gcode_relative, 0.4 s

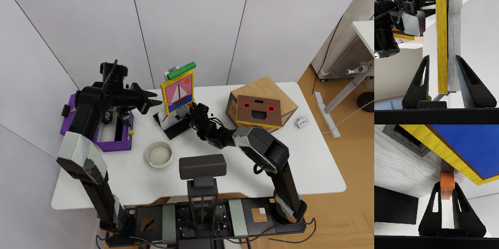R 443 11 115, 93 22 -29, 36 -59 72, 16. L 364 145 274, 41 -68 -61, 86 52 0, 37. Camera -85 49 829, 52 -1 -86, -5 -100 -2

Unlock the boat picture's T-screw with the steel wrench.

T1 G91 G1 X14.6 Y-26.3 Z-25.7 A0.6 B-0.6 C0.0 S0.0
T2 G91 G1 X-0.6 Y-0.5 Z0.7 A-0.3 B0.2 C-0.3 S35.8
